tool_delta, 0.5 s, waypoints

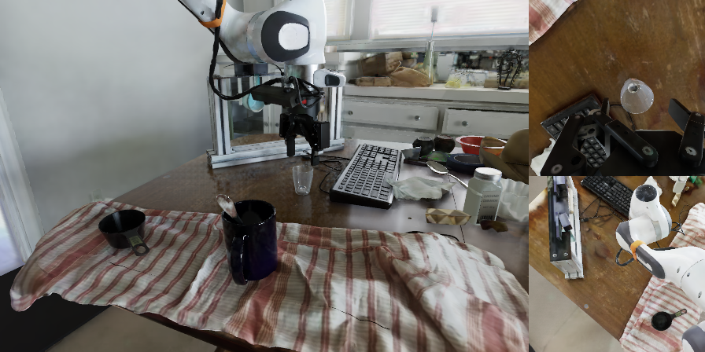R 82 250 730, -1 100 0, -57 0 82, 80. Camera 337, -1 37 93, 100 3 0

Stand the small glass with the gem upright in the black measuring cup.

R496501535500499500501
